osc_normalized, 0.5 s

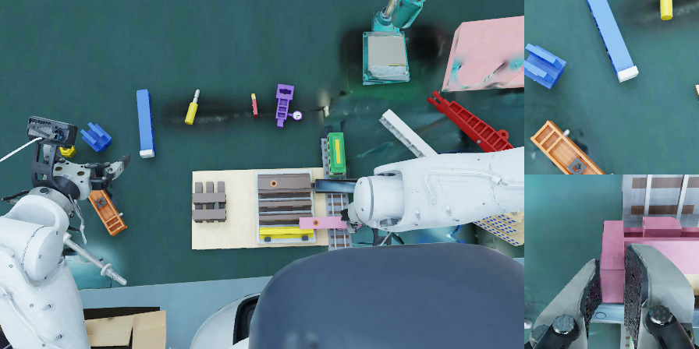R 316 -169 62, 0 0 -100, 5 100 0, 13. L 456 342 246, 79 -22 -58, -27 -96 0, 120. Camera 170 52 1050, 26 -2 -97, -7 -100 0

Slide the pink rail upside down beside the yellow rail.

[0.008, 0.218, -0.002, -0.001, -0.001, 0.001, 0.89, 0.000, 0.000, 0.000, 0.000, 0.000, 0.000, -1.00]
